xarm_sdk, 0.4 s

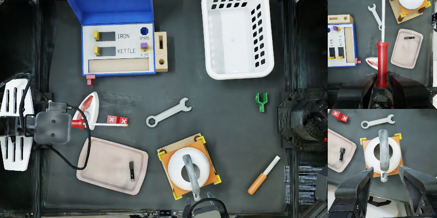R -194 -83 237, 57 14 -81, 26 -97 2, 44. L -7 227 341, 0 -25 -97, -100 1 0, 16. Camera 0 -2 857, 4 1 -100, 0 -100 -1
right.set_servo_cartesian([-193.9, -83.2, 237.0, 178.7, -35.5, 15.9])
right.set_gripper_position(584)
left.set_servo_cartesian([-7.1, 226.6, 341.0, 180.0, -14.7, -90.5])
left.set_gripper_position(207)

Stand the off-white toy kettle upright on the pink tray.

right.set_servo_cartesian([-174.4, -77.5, 212.1, 178.4, -35.4, 16.6])
right.set_gripper_position(591)
left.set_servo_cartesian([-7.0, 226.6, 341.1, 179.9, -14.6, -90.5])
left.set_gripper_position(0)
